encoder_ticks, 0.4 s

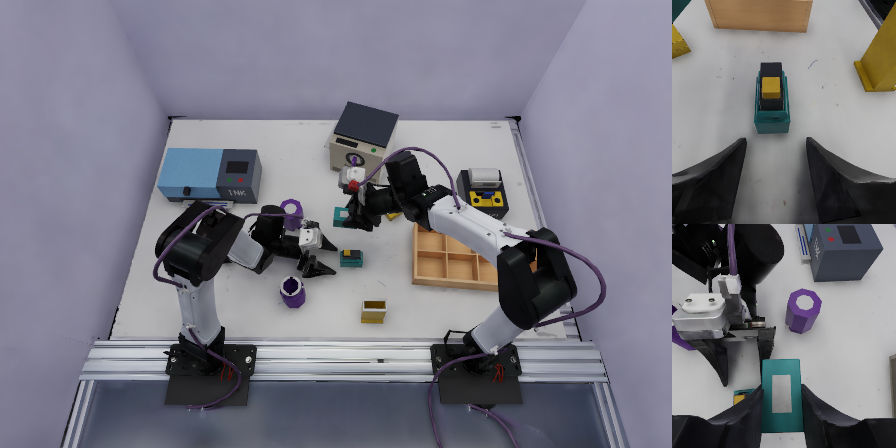R joints 30 92 62 -11 -42 -35, 304 -9 145, 13 86 -49, 99 -12 5, 35. L joints -24 112 33 46 65 31, 246 26 18, -6 -97 -23, -100 6 2, 61. Camera -150 10 957, 47 1 -88, 0 -100 -1
2395,3097,2748,1923,1567,1645,35,1774,3318,2421,2567,2783,2398,61

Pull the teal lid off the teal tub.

2378,3227,2790,2006,1623,1715,0,1782,3300,2418,2580,2788,2389,62
